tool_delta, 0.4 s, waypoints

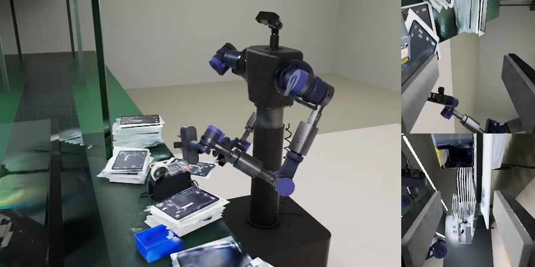R 83 897 2029, -45 0 -89, 0 100 0, 36. L -90 642 1649, -33 25 91, -9 -97 24, 46. Camera 930, 0 34 94, 100 0 0

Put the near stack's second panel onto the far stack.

R499506547500500500499 L500500500500500500500
